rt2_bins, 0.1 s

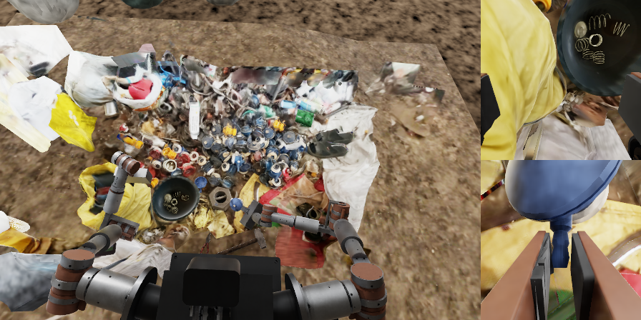R 424 -85 119, 47 32 -82, 82 -49 28, 11. L 465 454 344, 3 1 -100, 0 -100 -1, 72. Camera -3 -42 1522, 47 0 -88, 4 -100 2

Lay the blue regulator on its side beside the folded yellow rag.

0 119 130 130 115 124 157 255 128 128 128 128 128 128 0
